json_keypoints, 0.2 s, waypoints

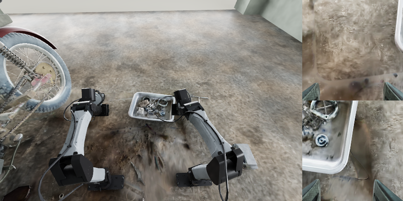R 353 -187 222, 56 -4 -83, -5 -100 1, 54. L 357 283 228, 52 -1 -86, -1 -100 1, 63. Camera -101 -7 892, 62 -2 -78, -3 -100 -1
{"right": {"points": [286.1, -182.8, 321.0, 355.3, -150.2, 221.4, 351.5, -223.9, 222.0]}, "left": {"points": [295.2, 283.5, 330.3, 357.2, 241.1, 227.9, 357.7, 324.0, 227.5]}}

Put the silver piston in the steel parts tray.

{"right": {"points": [288.4, -182.0, 318.1, 356.6, -148.2, 218.2, 353.3, -222.5, 218.5]}, "left": {"points": [296.3, 282.8, 331.1, 357.5, 241.2, 228.0, 357.8, 323.9, 228.0]}}
